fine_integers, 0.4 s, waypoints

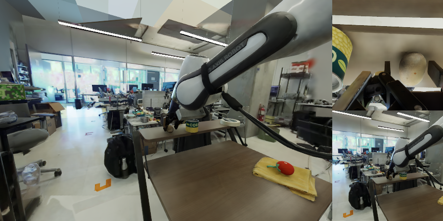R 863 226 149, 47 3 -88, -9 100 -2, 60. Camera 364 476 340, 90 -40 -18, -40 -92 3
86316,22630,14909,-1300,26463,69,5956

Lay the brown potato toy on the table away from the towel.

86993,23088,14723,-1244,26330,306,1551
